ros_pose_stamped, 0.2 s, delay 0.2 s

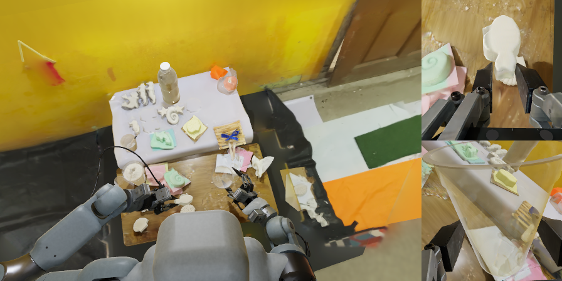R 378 -109 113, 82 51 -26, 56 -61 57, 69. L 281 101 125, 13 -61 -78, -97 -25 3, 22. Camera -6 -13 1285, 42 -3 -91, -7 -100 0
right_pose: {position: {x: 0.3781, y: -0.1094, z: 0.1128}, orientation: {x: 0.657, y: 0.443, z: 0.609, w: 0.019}}
right_gripper: {position: 0.0693}
left_pose: {position: {x: 0.2813, y: 0.1015, z: 0.1252}, orientation: {x: 0.750, y: -0.573, z: 0.251, w: 0.215}}
left_gripper: {position: 0.0224}

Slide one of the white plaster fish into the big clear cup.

right_pose: {position: {x: 0.4064, y: -0.0869, z: 0.1185}, orientation: {x: 0.618, y: 0.462, z: 0.620, w: 0.139}}
right_gripper: {position: 0.0284}
left_pose: {position: {x: 0.3088, y: 0.0749, z: 0.1637}, orientation: {x: 0.800, y: -0.533, z: 0.218, w: 0.169}}
left_gripper: {position: 0.0000}
